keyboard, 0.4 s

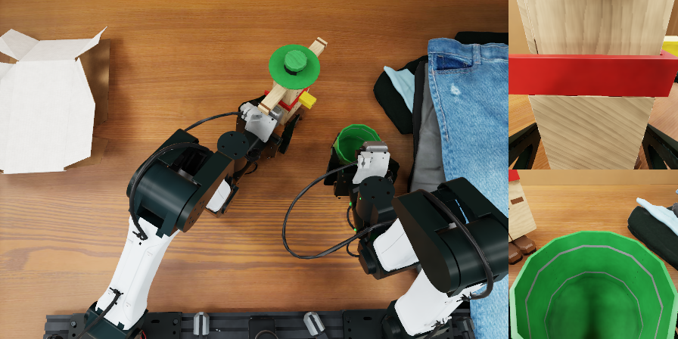R 229 817 317, 1 36 93, 100 1 -1, 90. L 75 820 415, 59 8 80, 80 1 -60, 78. Camera 866, 2 95 32, 100 -2 0

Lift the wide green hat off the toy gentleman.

R> r1 L> a9 f13 s7 k2 j2 x24
